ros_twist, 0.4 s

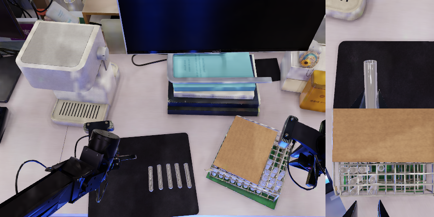R 319 -282 155, 17 41 -90, 91 -42 -2, 19. L 365 190 80, 61 6 -79, 11 -99 1, 10. Camera 3 -1 866, 54 4 -84, 2 -100 -4

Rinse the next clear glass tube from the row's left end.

right_twist: {linear: {x: 0.000, y: 0.001, z: 0.010}, angular: {x: 0.00, y: 0.00, z: 0.00}}
right_gripper: {position: 0.018}
left_twist: {linear: {x: 0.085, y: 0.114, z: 0.030}, angular: {x: 0.00, y: -0.42, z: -0.06}}
left_gripper: {position: 0.004}
